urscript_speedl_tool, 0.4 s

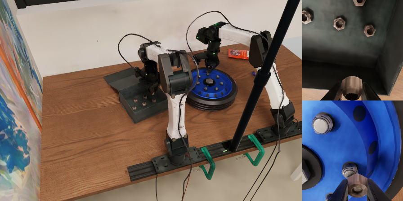R 316 805 1054, 2 100 3, -2 -3 100, 20. L 6 787 861, 4 100 6, 78 -7 63, 20. Camera 912, 0 70 71, 100 0 0

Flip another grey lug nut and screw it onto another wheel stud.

speedl(in_tool([0.001, 0.001, -0.001, -0.01, -0.01, 1.98]), a=5) # right
rq_move(221) # right
speedl(in_tool([0.000, 0.001, 0.001, 0.01, -0.01, 0.00]), a=5) # left
rq_move(231) # left
